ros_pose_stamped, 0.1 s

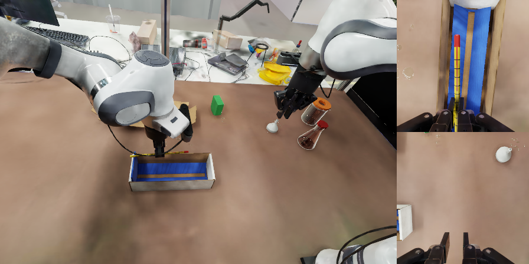R 425 -377 301, 0 0 -100, 1 -100 0, 22. L 376 24 153, 1 -2 -100, -100 -7 -1, 7. Camera 3 2 717, 63 -16 -76, -9 -99 13
right_pose: {position: {x: 0.4250, y: -0.3773, z: 0.3011}, orientation: {x: 1.000, y: 0.005, z: -0.001, w: 0.001}}
right_gripper: {position: 0.0216}
left_pose: {position: {x: 0.3758, y: 0.0237, z: 0.1527}, orientation: {x: 0.733, y: -0.680, z: 0.011, w: 0.006}}
left_gripper: {position: 0.0069}

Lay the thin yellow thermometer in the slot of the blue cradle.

right_pose: {position: {x: 0.4249, y: -0.3773, z: 0.3009}, orientation: {x: 1.000, y: 0.005, z: -0.001, w: 0.002}}
right_gripper: {position: 0.0219}
left_pose: {position: {x: 0.3764, y: -0.0026, z: 0.1369}, orientation: {x: 0.721, y: -0.693, z: -0.001, w: -0.001}}
left_gripper: {position: 0.0000}
